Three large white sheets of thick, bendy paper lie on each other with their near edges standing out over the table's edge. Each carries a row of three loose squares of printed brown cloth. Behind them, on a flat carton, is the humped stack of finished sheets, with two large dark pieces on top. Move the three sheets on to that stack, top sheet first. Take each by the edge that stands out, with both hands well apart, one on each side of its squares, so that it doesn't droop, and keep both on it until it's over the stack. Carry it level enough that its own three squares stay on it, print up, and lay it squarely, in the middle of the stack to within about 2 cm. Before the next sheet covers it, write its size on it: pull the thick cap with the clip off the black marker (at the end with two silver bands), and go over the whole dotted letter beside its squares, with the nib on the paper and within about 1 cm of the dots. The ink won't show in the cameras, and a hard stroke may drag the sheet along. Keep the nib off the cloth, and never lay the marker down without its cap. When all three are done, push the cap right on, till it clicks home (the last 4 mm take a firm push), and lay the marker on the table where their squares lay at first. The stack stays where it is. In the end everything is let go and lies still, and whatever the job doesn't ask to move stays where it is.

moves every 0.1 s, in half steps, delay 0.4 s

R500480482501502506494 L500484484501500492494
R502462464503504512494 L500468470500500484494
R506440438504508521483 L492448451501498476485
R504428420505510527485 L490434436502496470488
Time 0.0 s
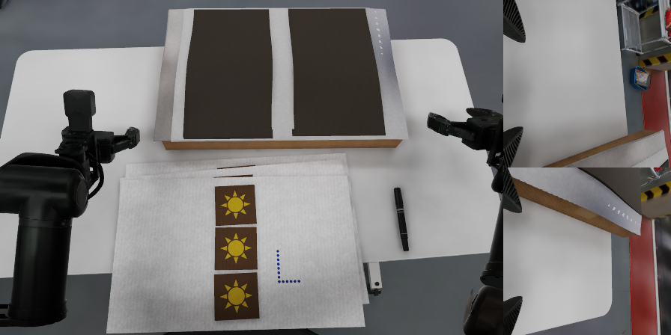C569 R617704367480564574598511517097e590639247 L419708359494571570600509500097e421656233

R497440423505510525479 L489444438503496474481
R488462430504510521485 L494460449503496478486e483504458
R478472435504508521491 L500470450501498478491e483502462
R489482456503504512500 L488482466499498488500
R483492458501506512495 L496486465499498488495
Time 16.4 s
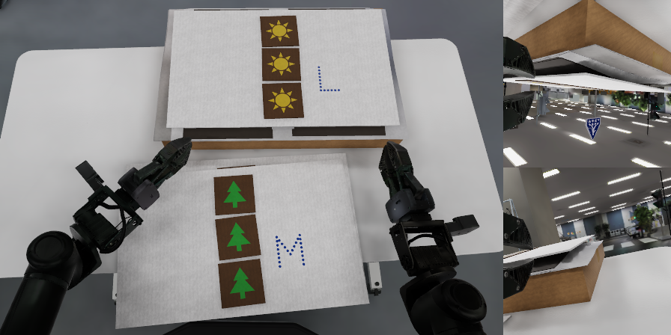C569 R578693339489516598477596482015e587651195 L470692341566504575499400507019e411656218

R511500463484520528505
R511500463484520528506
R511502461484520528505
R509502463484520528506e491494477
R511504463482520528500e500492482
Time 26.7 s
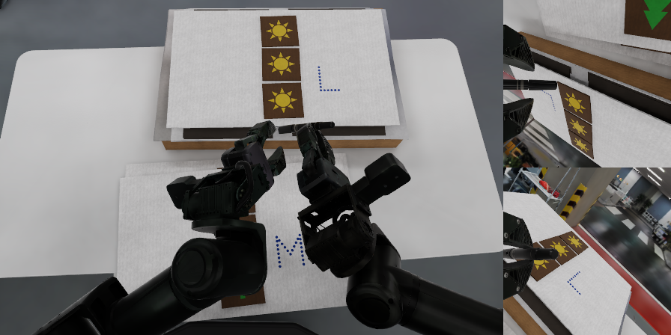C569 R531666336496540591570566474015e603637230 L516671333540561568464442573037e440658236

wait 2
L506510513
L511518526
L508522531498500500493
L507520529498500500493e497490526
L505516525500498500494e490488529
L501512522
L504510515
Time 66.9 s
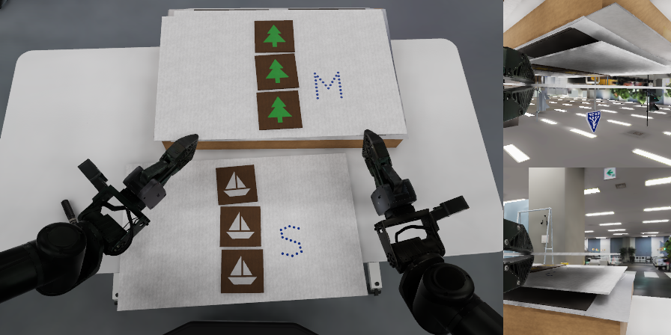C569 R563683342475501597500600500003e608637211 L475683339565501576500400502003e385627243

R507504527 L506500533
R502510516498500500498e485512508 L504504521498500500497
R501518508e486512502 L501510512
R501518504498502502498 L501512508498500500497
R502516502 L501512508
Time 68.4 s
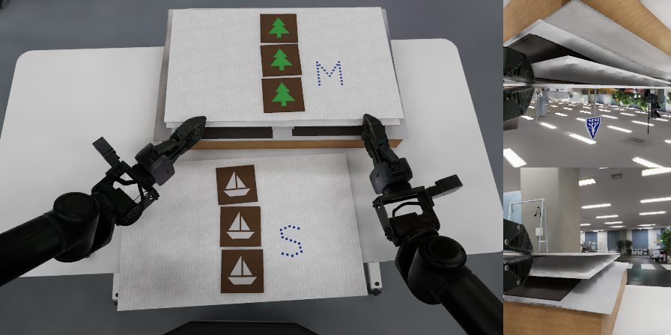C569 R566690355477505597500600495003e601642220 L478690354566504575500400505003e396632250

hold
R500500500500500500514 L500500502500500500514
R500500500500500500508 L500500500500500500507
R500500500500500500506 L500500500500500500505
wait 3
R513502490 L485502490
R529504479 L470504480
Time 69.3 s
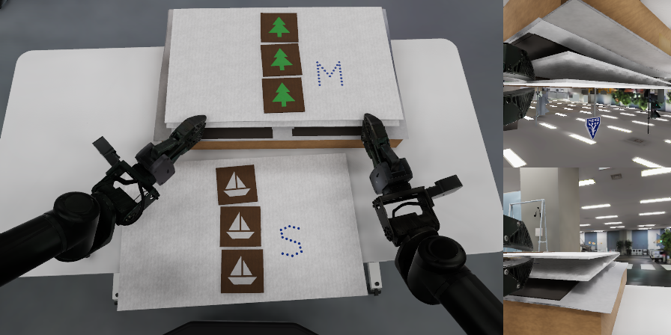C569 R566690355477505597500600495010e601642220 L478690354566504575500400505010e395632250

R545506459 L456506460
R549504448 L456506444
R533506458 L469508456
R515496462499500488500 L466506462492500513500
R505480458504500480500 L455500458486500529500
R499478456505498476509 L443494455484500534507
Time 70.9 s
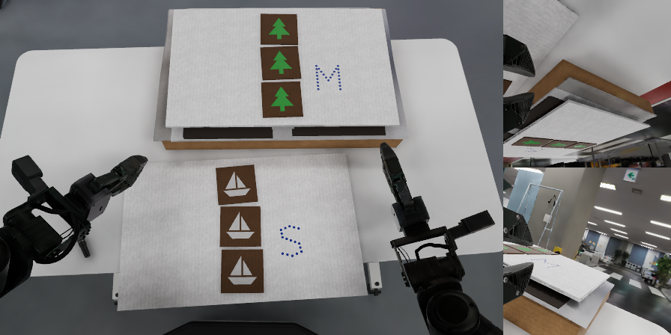C569 R570681333479503598535594504023e611633204 L445692327549554568549418530023e370605228

R450484482506500481500 L446506467484500532500
R450482482506500481505 L445504471486500533500
R450484482505500478500 L443508473486500533500
R450482484507500479505 L443510473486500533500
R450482484507500479500e481518492 L443512473486500535500
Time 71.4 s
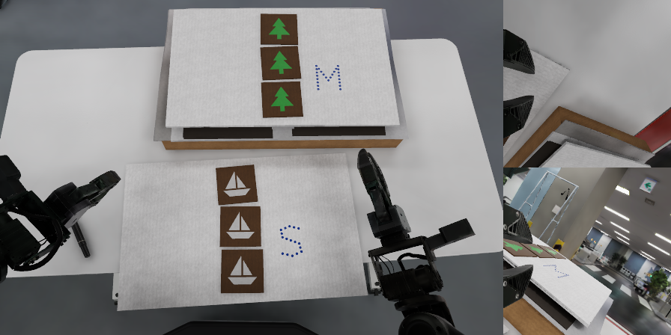C569 R558677328480503598554583509029e609636203 L429695317528576558571443542030e367597222

R456486484504500480505 L449512476486500531506
R465490486504500484500 L462512481489500523506
R471490488503500488500 L467510488492500519505
R481496492501500494500 L481506494497500512500
R485494494503500494500 L485504494497500510500
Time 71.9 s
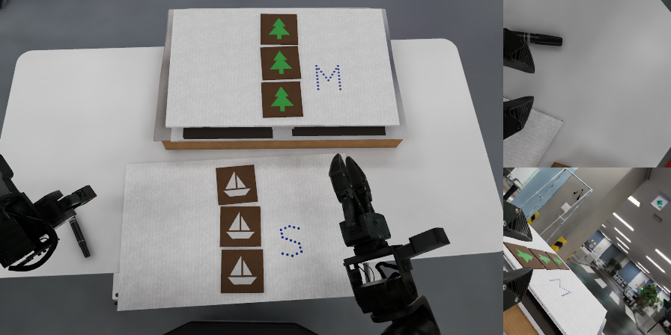C569 R546673324481501598570570513035e605640202 L413698309501589546584474548032e366595221

R483494494503500492500 L481508490495500511500
R485498494501500494500 L485508492495502509500
R488498497500500496500 L487506494495500507500
R488496497500500496500 L487504494497500508500
R486496496501500494500 L489504495497500508500
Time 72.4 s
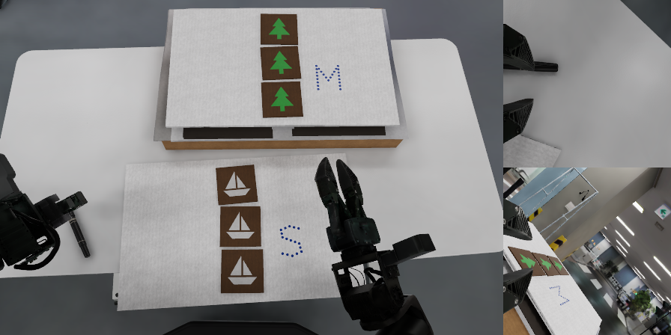C569 R540671322481500598577562515038e603641202 L406700306487590541586489550037e367596222

R487494494 L489506493495500507500
R489494495502500496500 L491506495497500506500
R492498497 L494504499
R498502498 L498502498
hold
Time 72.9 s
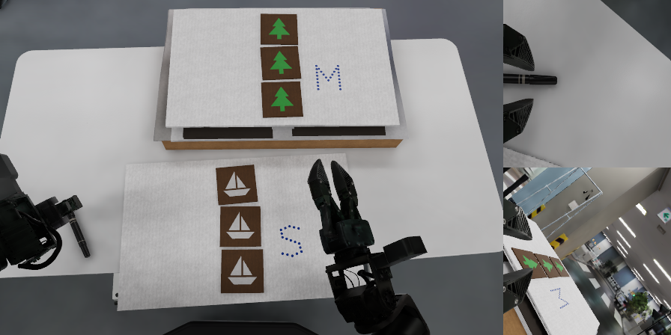C569 R537670321481500598580558515038e602642202 L402701304480591537586498551037e367597223

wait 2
L495520505
L490536513
L488542513498502500492
L489536511498502502492
L491528509500500502494
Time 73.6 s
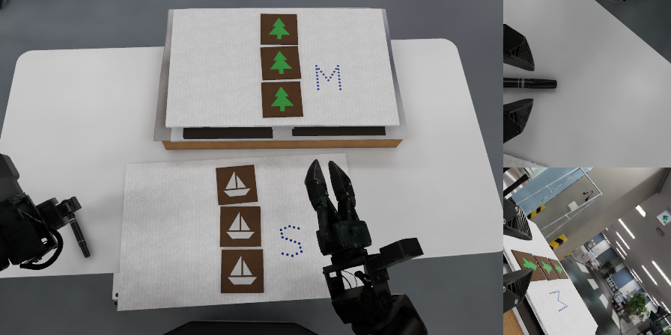C569 R536670320481499598581557516038e601643202 L401702304479590537586500551037e367598224

L495524507
L495520505
L497514506
L497512506
L497514506
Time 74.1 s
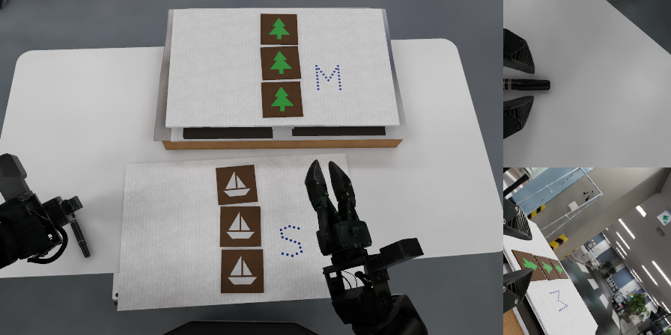C569 R536670320481500598581557516038e602643202 L399710307478590537587500550031e369602227

L496516503
L498514504
L498508502500502500469
L500504502500502498469
L500502500498500500479
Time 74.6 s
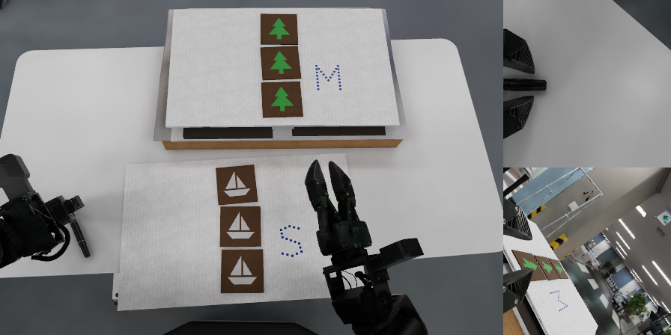C569 R536670320481500598581557516038e602643202 L398714309478590537587500550030e369604229

L498502500498500500484
L498502500500500500484
L498502498500500500484
hold
hold
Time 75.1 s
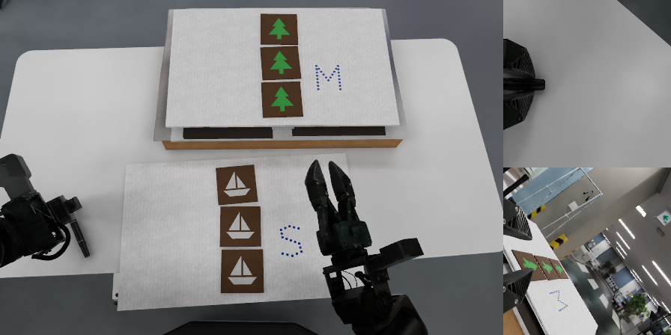C569 R536670320481500598581557516038e602643202 L398715309479591537587500549016e370604230

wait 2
L508478499499496496490
L516454502497492490490
L532418520500488484490
L541398529500484480490
L564400534501482476490
L576410538501480476490
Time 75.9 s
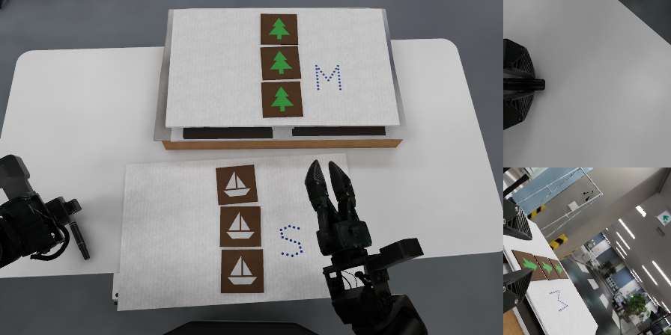C569 R536670320481500598581557516038e602643202 L398714308480592534586499551016e369603229

L578436536503484478490
L575458533502488482490
L572470525500490484490
L575476527500490484490
L575482527500488486490
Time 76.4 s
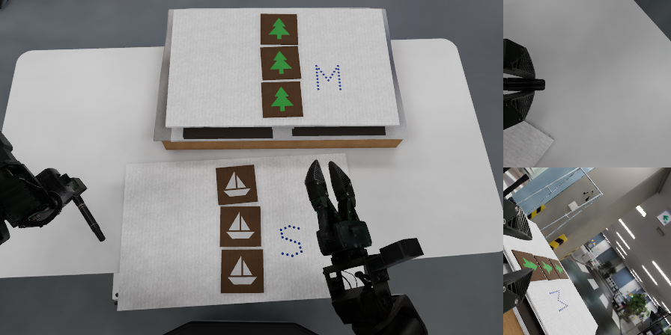C569 R536670320481500598581557516038e602643202 L412694312493595529575486565016e369599229

L575484525500490486490
L575484525500490484490
L575484525500490484490e524538531
L573486525500490486490e528540532
L573488525500488486490
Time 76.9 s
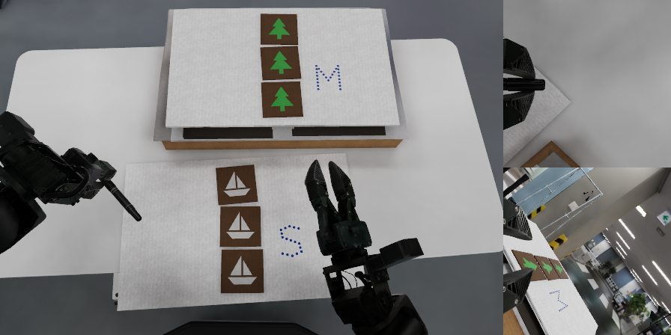C569 R536670320481500598581557516038e602643202 L430689317503596527565478573016e372604237

L574490523500488486490
L574488523500488484490
L574488521498488484490
L574488523498490486490
L574488523498490486490
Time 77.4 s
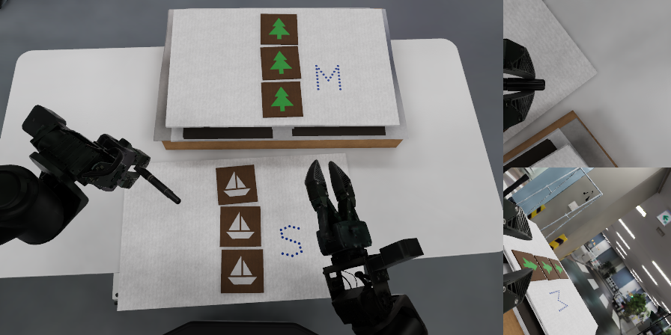C569 R536670320481500598581557516038e602643202 L448687322512596526554471579016e379612246

L574486523500488486490
L573484525500488484490
L576486523500490484490
L572488523498488486490
L574488521498488486490e554536521
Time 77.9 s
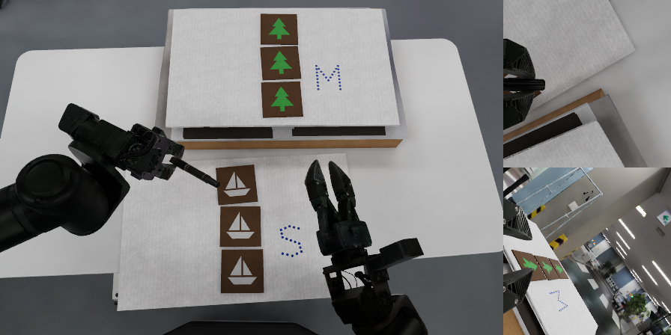C569 R536670320481500598581557516038e602643202 L466686326522594526542467585016e388619254

L574488523498488484490e556538517
L572490521498488484490
L572488523498488484490
L574488521498488486490
L572488523498488486490
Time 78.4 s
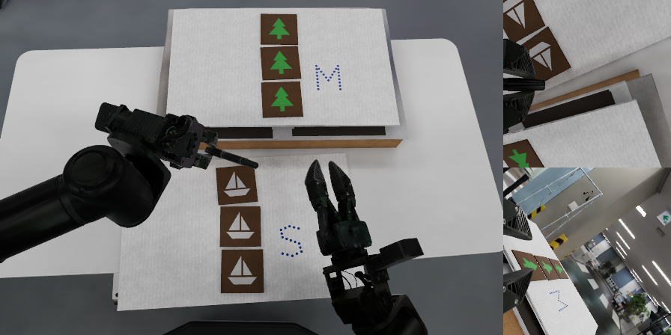C569 R536670320481500598581557516038e602643202 L485684331531591527529464589016e401626261

L572486523498488484490
L564488520498488486490e558524505
L543492513499492492490e542518501
L535494510499494492490
L533492514499494492490
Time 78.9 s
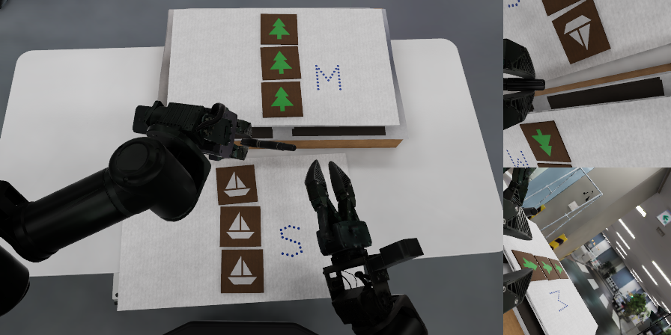C569 R536670320481500598581557516038e602643202 L503682336540587528515463592016e414632265

L533492512499494492490
L527492509499494494490
L521494509499496496490
L519492508499496496490
L515492510500496496490
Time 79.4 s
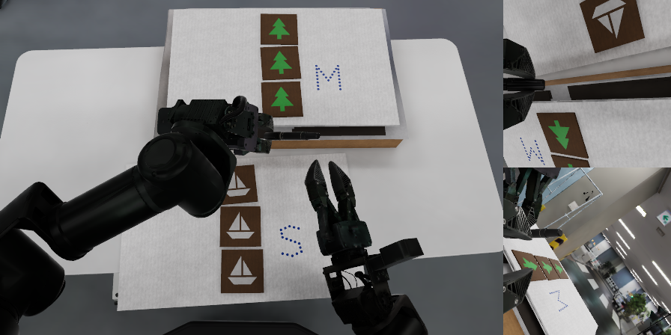C569 R536670320481500598581557516038e602643202 L514681339545584530507463593016e424635266

L515490510500496496490
L515492508500496496490
L515492508
L507494505
L501496504
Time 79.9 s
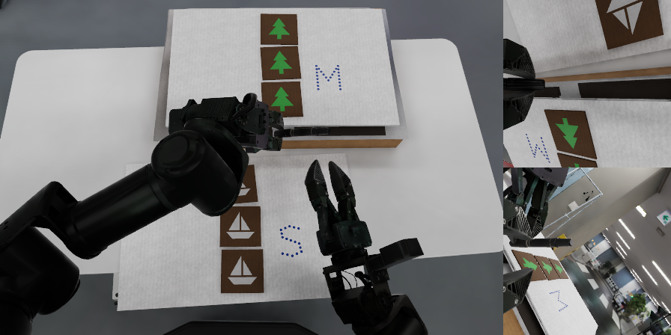C569 R536670320481500598581557516038e602643202 L519680340546583531503464593016e429636266

L500494504
L500494504
L501494504
L501494504
L501494504
L500496504
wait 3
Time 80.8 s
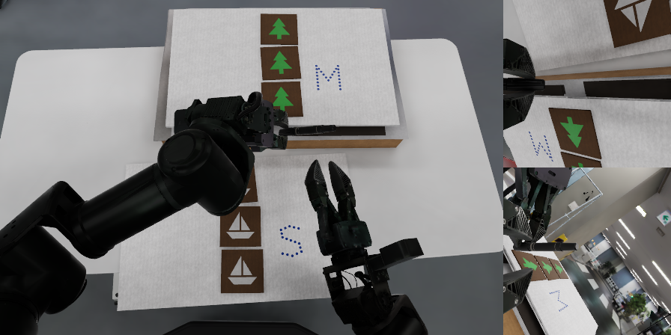C569 R536670320481500598581557516038e601643202 L521680340547582531502464593016e431636266

R490500517
R482502534
R473500553
R473498557
R476496551502500502500
R486498531
R491498525500500502494
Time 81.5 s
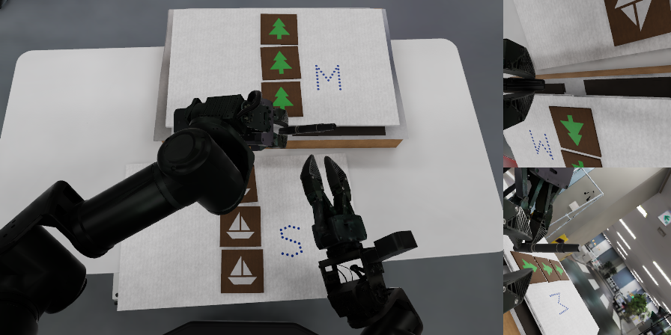C569 R534670324481500598581557516038e599644204 L521680341547582531501464593016e431636267

R491500527500500500494
R490498529500500500495
R496498520
R498498516
R498500516
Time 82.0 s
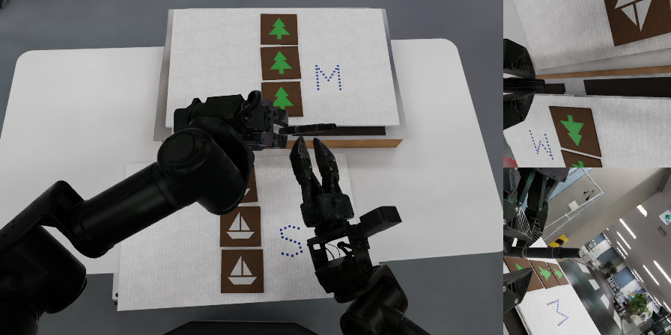C569 R529670334481500598580558516036e594648210 L521680341547582531501464593016e431636267

R498498518
R498498518
R498498518
R498498516
R499498510502500500468
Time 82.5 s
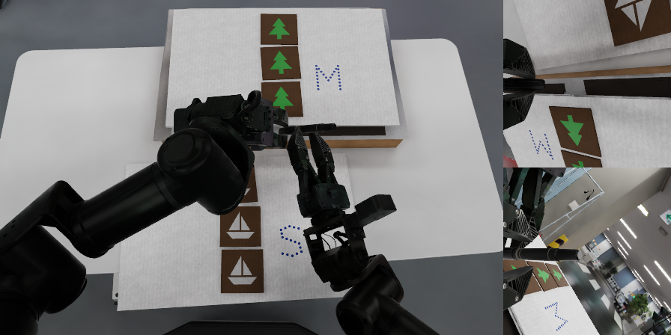C569 R528670337481500598580558515032e593649212 L521680341547582531501464593016e431636267

R499498506502500500468
R500500504500500500478
R500498502500500500486
R500498502500500500486
R500498502500500500486
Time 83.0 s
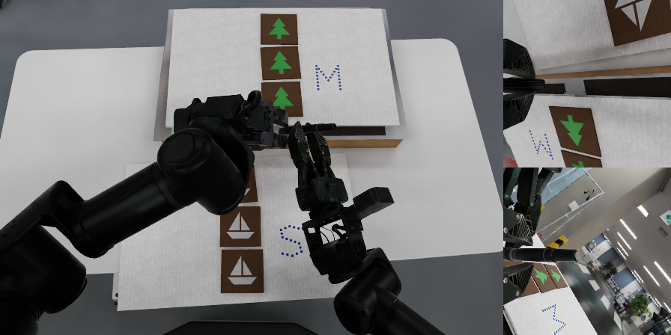C569 R528670341481500598580558516019e592650214 L521680341547582531501464593016e431636267

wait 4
R508488497
R517478492
R530460486
R541446481 L494504503
R546438485 L492506503
R549440492500500498490 L498504500
R539456497
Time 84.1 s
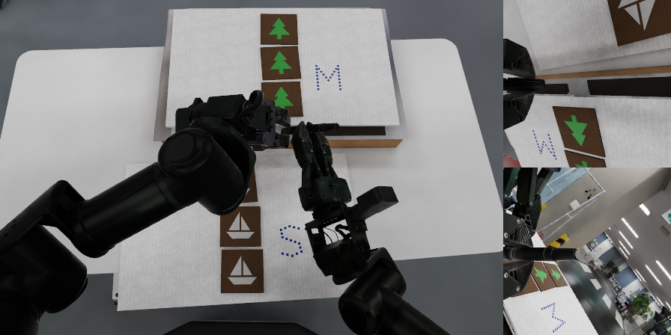C569 R530669340481501598580558515015e595648214 L522679341548582531502464593016e431636267

R521486525492500487490 L488500515504502502490
R509510556481500477490 L472500531509504509490
R509492556488500482490 L472498533509502509490
R507490557492500485490 L467496542513504512490
R503508561486500482490 L457498553516506516490
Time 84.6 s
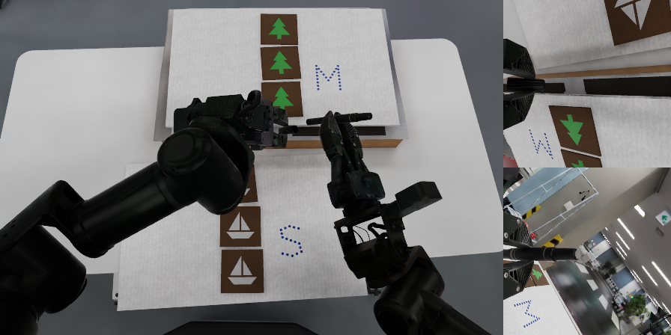C569 R539657338481502598581556514015e606639213 L521680341547582532502463593016e430636267

R504506569486500480490 L448498564518504520490
R503498545493500489490e486504533 L469496539511502511490
R503500545491502489490e482506534 L469494539511504511490
R503516557486502482490 L460496549516506516490
R505504573486500480490 L448496564520504519490
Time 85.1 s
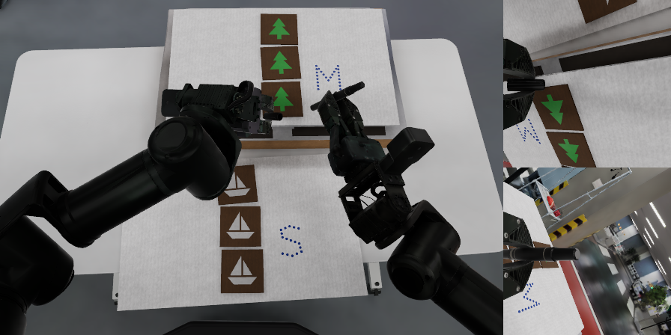C569 R541660353483520596590543507015e607635224 L512680351539584538510455589016e427632269

R502498547493500489490 L469498539511502511490
R501498544493502489490 L469498539511504511490
R501518555486502484490 L462496550516506516490
R501508571484500482490 L448496560518504518490
R502500547491500489490 L469496539511504511490
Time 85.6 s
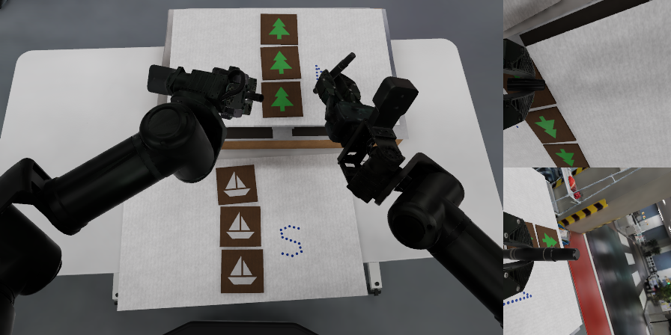C569 R541661366486532594595531503015e602635236 L503680362530583546519447583016e425628272

R500498546493500489490 L467496538511504511490
R501518555486500482490 L459496551514504516490
R500510568484502480490 L448496560518504518490
R498500546491502489490 L469496537511504511490
R497506538493500491490 L467498536511504511490
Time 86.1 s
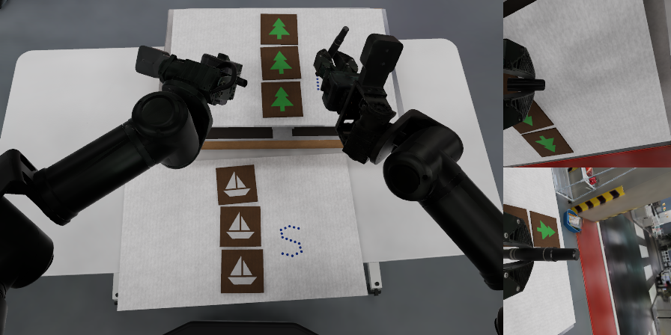C569 R542664378491543590598519500015e596631249 L494680373523581554529441576016e423624274

R503528541488500486490 L460496549516506516490
R500528546488500484490 L451498556516504518490
R498512532493500491490 L469498537509502511490
R498522514 L485514520511504511490
R499536506 L494528515514506514490
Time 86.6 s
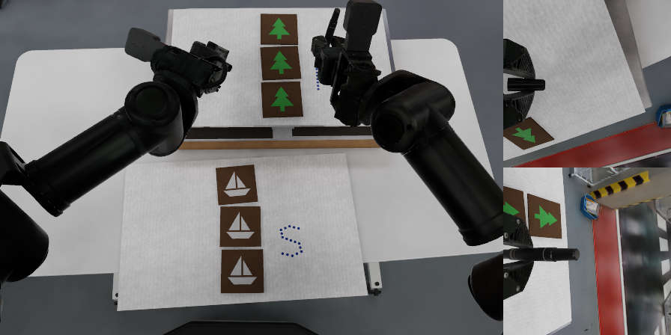C569 R543668390498554584600505498015e587626262 L485680384516576563540437567016e423621275

R500542502 L493540507510504513490
R500536500 L495534505507504511490
R500528500e487516494 L497524506507504509490
R498520498e491514495 L500520504503502504490
R497514496 L502518500
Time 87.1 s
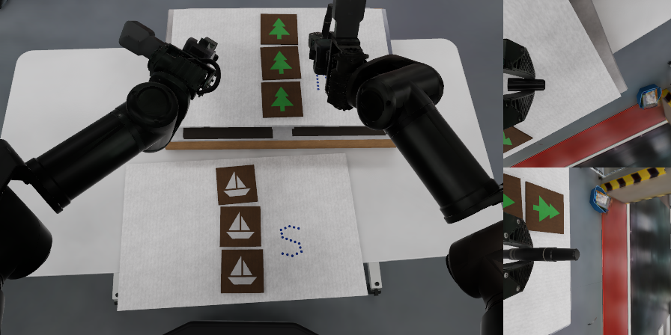C569 R543673396501557582600500498015e580624268 L478684392509570571550435558016e425621276

R500508498 L504514500502500500490
R500506498 L504516499
R500506498 L504516499502502502490
R500504500 L502512500
L502510498
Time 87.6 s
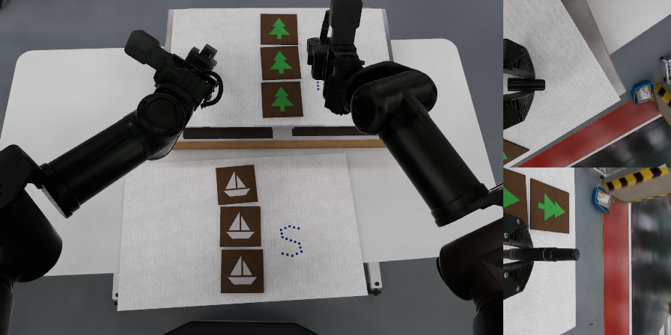C569 R543677396501557582600500498015e578626268 L477689393506568573553436555016e428623275

L502508496
L502508496
L502508496
L503508494
L503508494
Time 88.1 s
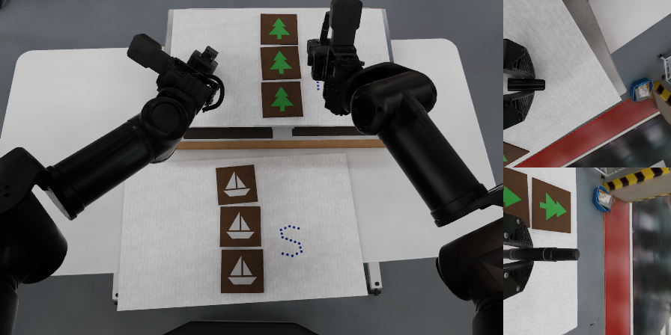C569 R543678396501558582600500498015e578626268 L477691394506567574554435554016e429624275

L503508494
L503508494
R500504500 L503508494
R500508500 L503508494
R500512498 L503508494
R500514498 L503508494
R500514498 L503508494
R500512498 L503508494
R500514498 L503508494
R500516496 L503508494
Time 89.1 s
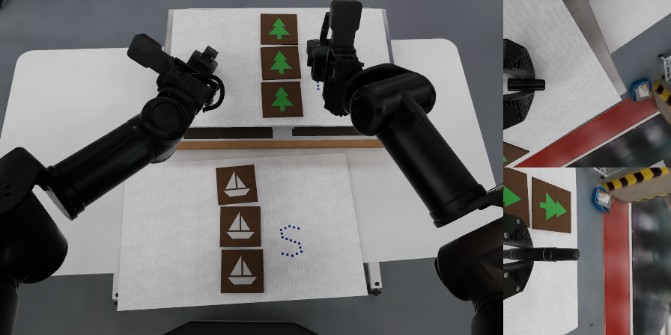C569 R543679396501557582600500498015e577626268 L477691394506567574554435554016e429624275

R500500500500500500490 L503508494
L503508494
L503508494
L502508496
R500504498 L502508496
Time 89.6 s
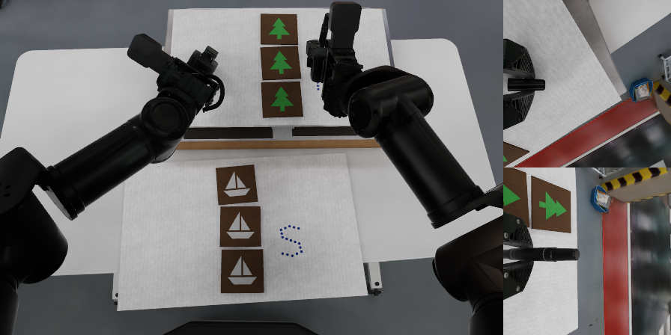C569 R543680397501557582600500498015e577627267 L477691394506567574554435554016e429624275

R500506498 L500508496
R500504486 L500508496
R499504474 L503508494
R502506468 L503506494
R504506466 L502508496
R504506466 L502508496
R502506466 L500508496
R502506466 L500508496
R502506466 L503506494
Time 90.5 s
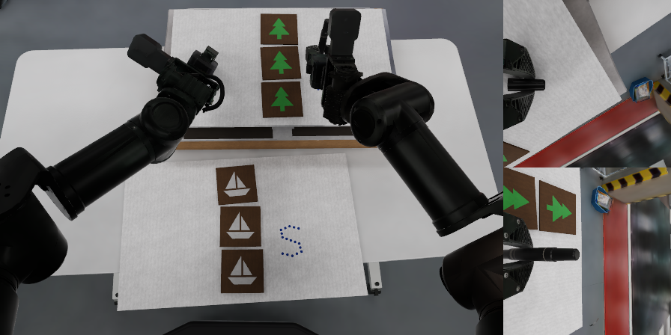C569 R542680392501557582600500498015e580628265 L477691394506566574554435554016e429624275

R502506466 L503506494
R502506466 L502508496
R503506474 L500508496
R504506482 L500508496
R503496490 L502508496
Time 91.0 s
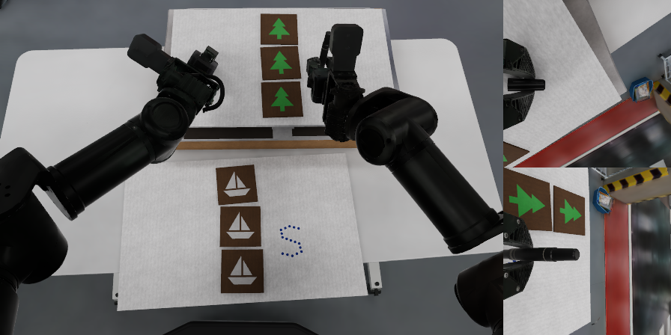C569 R542680384501557582600500498015e585631260 L477691394506566575554435554016e429624275

R502486496 L503508494
R502484531 L500506496
R502484563 L500506496
R501486559 L503508494
R499496558 L503508494
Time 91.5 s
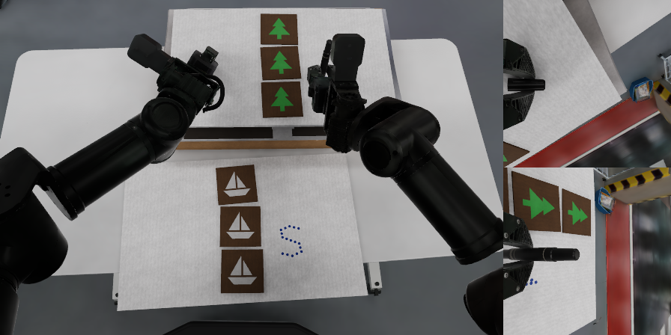C569 R542680380501557582600500499015e588632257 L477691394506566575554435554016e429624275

R500504566 L500508496
R499502556 L500508496
R499504524 L503506494
R500512500 L503506494
R506514483 L500508496
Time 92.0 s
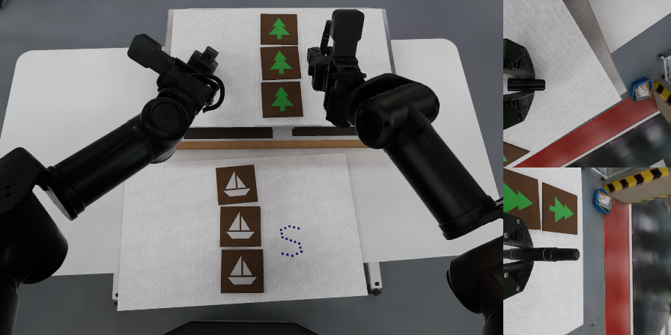C569 R543679392501557582600500499015e581628264 L477691394506566575554435554016e429624275

R513508475 L500508496
R520506472 L502508496
R522506472 L500508496
R522506472e519516476 L500508496
R522506472e519516476 L500506496
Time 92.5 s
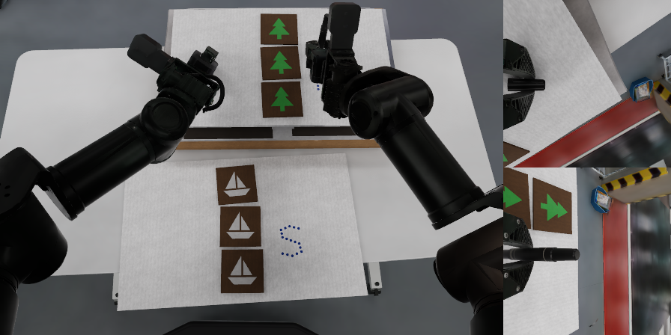C569 R542680396501557582600501499015e578627267 L477691394506566575554435553016e429624275

R519506474 L500506496
R519506474 L502508496
R517506480 L502508496
R512506485 L500506496
R507496491 L500506496e498492504
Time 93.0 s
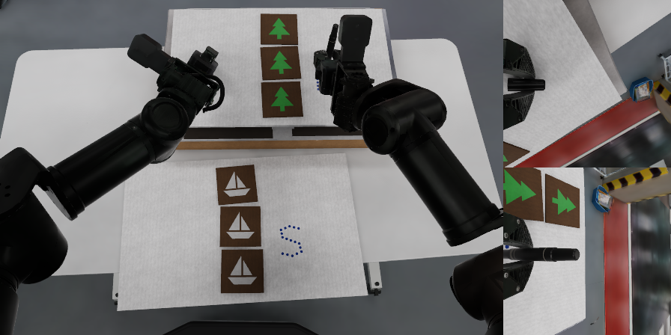C569 R547680389501557582600501499015e584630261 L477691394506566574554435554016e429624275

R505486495 L503506494
R514486520 L503506494
R521486539 L500508496
R523490539 L500508496
R511494522 L502508496
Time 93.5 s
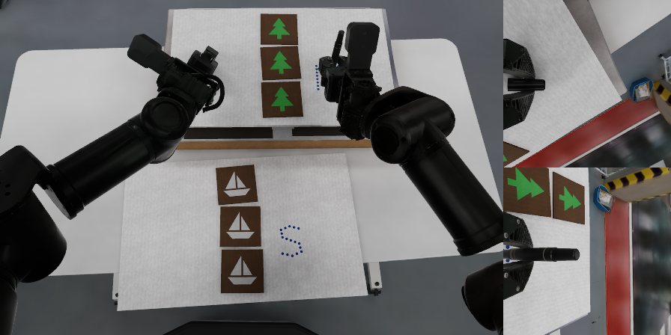C569 R549680385501557582600500499015e587630259 L477691394506566575554435554016e429623275

R508500517 L502506496
R508504519 L500506496
R510504519 L500508496
R510500517 L500506496
R508500517 L500506496
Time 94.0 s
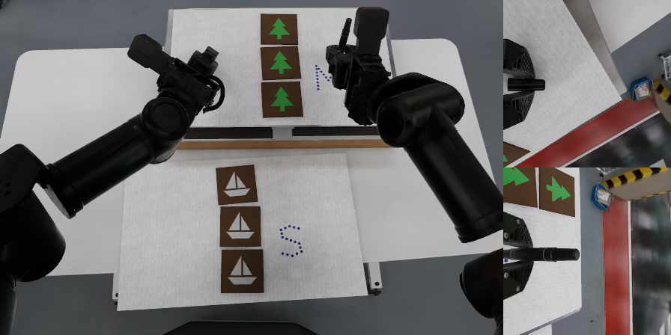C569 R553678392501557582600501498015e586627262 L477691394506566575554435553016e429623276

R506500517 L502506496
R506500515 L500508496
R506500513 L500508496
R505498509 L500506496
R500498504 L500506496
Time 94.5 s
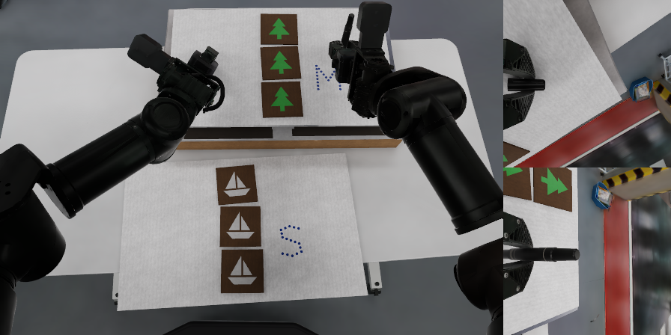C569 R555679396501557582600500498015e583626265 L477691394506566575554435553016e429623276

L500508496
L502508496
L502506496
L500506496
L500506496
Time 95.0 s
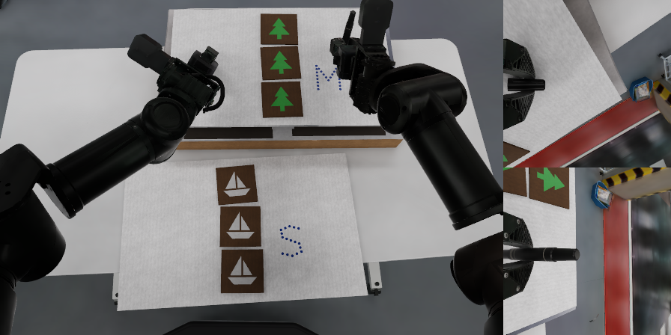C569 R556679398501557582600500498015e582625266 L477691394506566575554435553016e429623276

L501506494
R500506496 L501506494
R501514490 L500508496
R494514481 L500508496
R491508475 L500508496
R485506472 L500508496
R486506470 L500508496
R486506470 L500508496
R486506470 L500506496
R486506470 L500506496
